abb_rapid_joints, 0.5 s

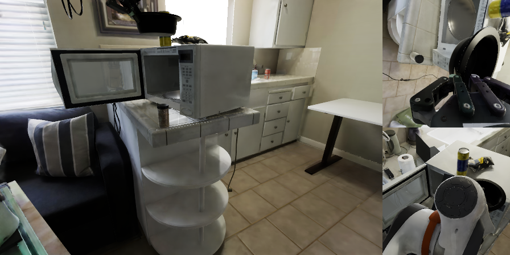R joints 1 -35 -4 -127 -5 131 93, 512 -41 394, 63 -5 -78, 78 -6 63, 14. Camera 59 -628 271, 73 58 -36, 62 -78 -1
MoveAbsJ [1.1,-34.9,-3.9,-127.0,-5.4,130.6,93.1], vmax, fine, tool0;
g_MoveTo 13.8;

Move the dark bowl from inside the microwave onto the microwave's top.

MoveAbsJ [0.3,-18.0,-6.4,-113.2,-4.3,134.7,92.0], vmax, fine, tool0;
g_MoveTo 0.0;
